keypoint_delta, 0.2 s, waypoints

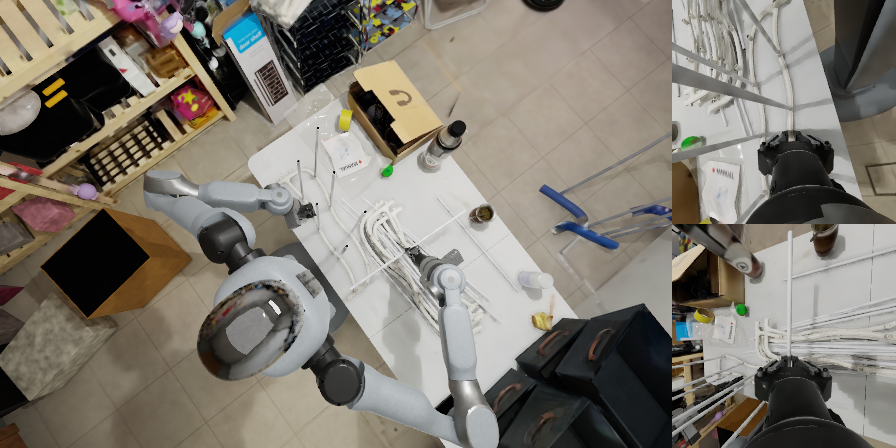R 254 1218 60, -18 93 33, 54 37 -76, 9. L -92 1385 211, 36 93 -3, -86 33 -38, 14. Camera 1401, 0 99 13, 100 0 0

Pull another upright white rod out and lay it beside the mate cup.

R518496506510510480506500498 L496504499508497503485507493
